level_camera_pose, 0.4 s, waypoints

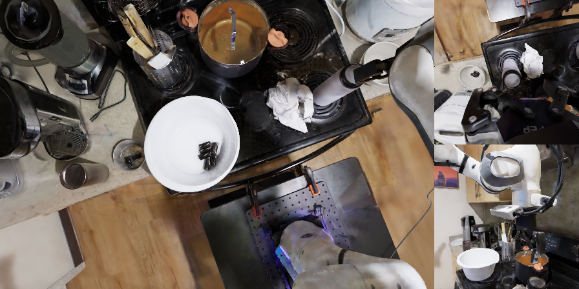R 362 588 190, -1 100 0, -99 -1 -16, 85. Camera 916, 0 100 7, 100 0 0
R590647297499600500401499484085

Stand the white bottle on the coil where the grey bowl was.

R591648295501600500401501483085
